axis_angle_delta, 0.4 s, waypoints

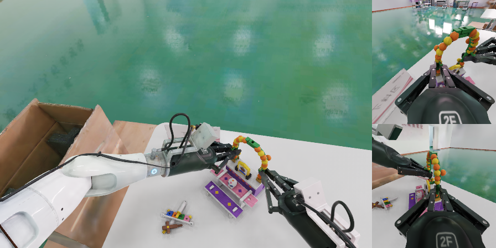R 546 -17 145, 74 62 -25, 64 -76 0, 10. L 600 68 144, 59 -69 -42, -76 -65 0, 11. Camera 226 41 719, 59 27 -76, 29 -95 -12

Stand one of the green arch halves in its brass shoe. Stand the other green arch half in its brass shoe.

right position: 0.0 0.0 -0.2; rotation: -0.87 0.47 0.16 0.2; gripper: 2.4
left position: 0.0 0.1 -0.1; rotation: 0.03 0.58 -0.81 0.4; gripper: 2.4
